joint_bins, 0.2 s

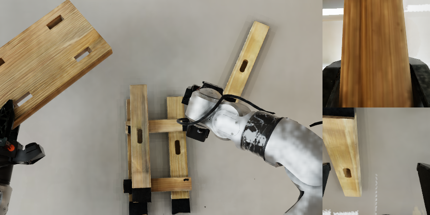R joints -87 -40 101 9 -20 0 62, 364 -106 79, 40 -17 -90, 38 92 0, 57. L joints -52 84 -108 -6 -7 9 59, 339 258 134, 98 -17 -1, -1 0 -100, 26. Camera 91 0 948, 28 -1 -96, -4 -100 0

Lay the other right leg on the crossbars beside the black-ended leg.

133 124 133 149 122 118 115 191 128 128 128 128 128 128 128 0
